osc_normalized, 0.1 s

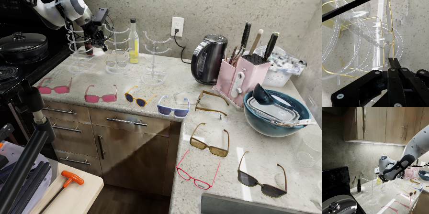R 764 1 143, 29 -33 -90, -95 -23 -22, 2. Camera -165 -603 613, 75 22 -63, 32 -95 5

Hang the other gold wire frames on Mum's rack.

[0.013, 0.001, -0.001, 0.000, -0.020, 0.000, 0.99]
